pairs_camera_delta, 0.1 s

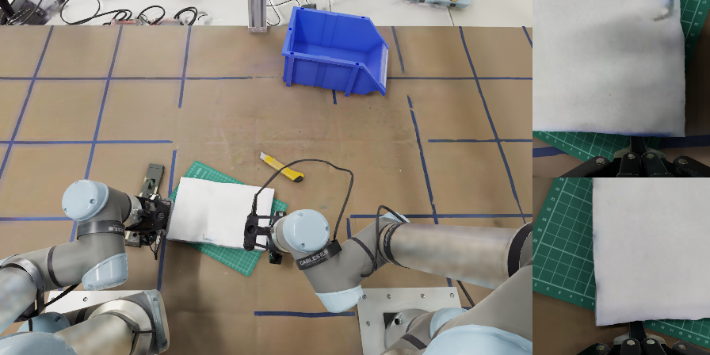R 14 157 923, -19 21 96, 12 -96 23, 0. L -263 120 933, 22 26 94, -13 96 -24, 0. Camera 916, 1 -43 -90

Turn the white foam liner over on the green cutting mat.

R: position x=-7 y=-2 z=+1 rotation rx=+0.1 ry=+0.0 rz=+0.0 grip=-1 | L: position x=+7 y=+2 z=+1 rotation rx=-0.1 ry=+0.0 rz=+0.0
